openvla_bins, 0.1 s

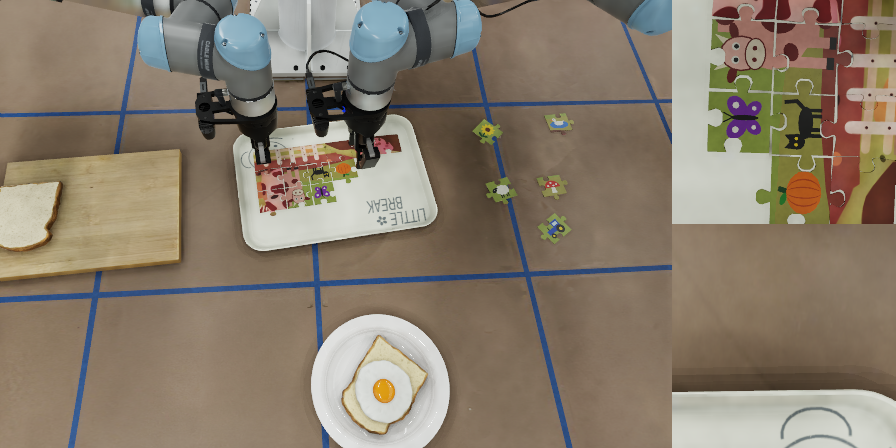R -148 -137 944, -6 41 91, -18 -90 39, 0. L 43 -139 910, -5 41 91, -23 -89 39, 53. Camera 828, 5 -41 -91

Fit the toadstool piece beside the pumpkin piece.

128 128 128 128 128 128 0 129 124 119 128 128 128 157
